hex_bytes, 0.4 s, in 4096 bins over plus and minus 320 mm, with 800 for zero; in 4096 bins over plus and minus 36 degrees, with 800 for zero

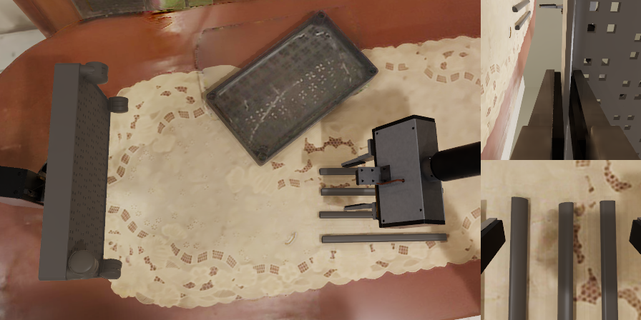R 196 796 127, -48 88 -1, -1 0 100, 66. L -220 761 102, 99 -1 -11, -1 -100 1, 3. Camera 872, 1 98 21, 100 -1 0

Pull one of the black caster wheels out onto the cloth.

8358308047F48288183137FF7FB7FF80E7FC803FFF
